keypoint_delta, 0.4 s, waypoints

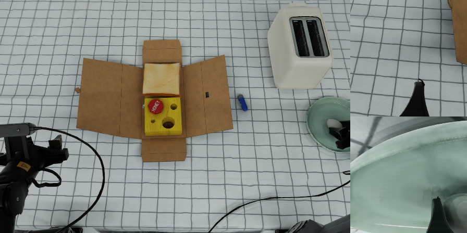R 481 832 316, -29 82 49, -86 0 -51, 35. L -306 662 221, -6 71 70, 100 0 8, 62. Camera 857, 0 92 39, 100 0 0

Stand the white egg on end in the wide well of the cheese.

R500474500469500482529500518 L501503500504498502495499501
